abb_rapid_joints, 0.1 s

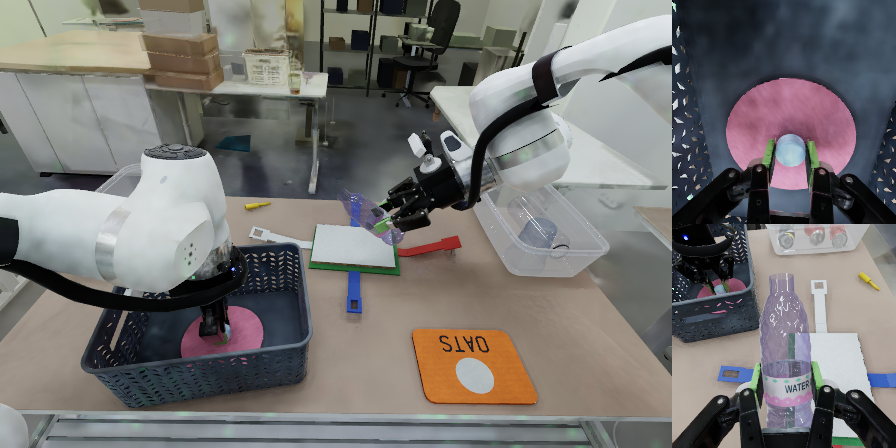R joints 31 -5 -13 -136 71 126 -117, 456 -89 153, 0 82 -58, 100 0 0, 50. L joints 7 -35 -48 -161 -34 129 -109, 272 199 30, -1 0 -100, 99 16 -1, 30. Camera -82 23 555, 79 -4 -61, -1 -100 5
T_ROB_R: MoveAbsJ [31.2,-4.7,-13.0,-136.0,70.7,126.2,-117.2], vmax, fine, tool0;
T_ROB_R: g_MoveTo 50.2;
T_ROB_L: MoveAbsJ [6.6,-35.3,-47.7,-160.8,-33.7,129.1,-109.4], vmax, fine, tool0;
T_ROB_L: g_MoveTo 30.1;

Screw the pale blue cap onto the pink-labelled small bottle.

T_ROB_R: g_MoveTo 9.8;
T_ROB_L: MoveAbsJ [5.5,-42.2,-43.0,-157.2,-31.3,118.5,-109.6], vmax, fine, tool0;
T_ROB_L: g_MoveTo 0.0;
